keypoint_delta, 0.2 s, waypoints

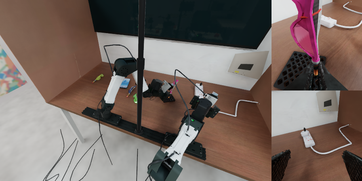R 426 497 499, 66 11 75, 74 12 -67, 91. L 263 601 688, 83 42 36, 38 5 -92, 10. Camera 675, 0 63 77, 100 0 0

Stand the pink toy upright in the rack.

R500500500 L505509497496502509503502491
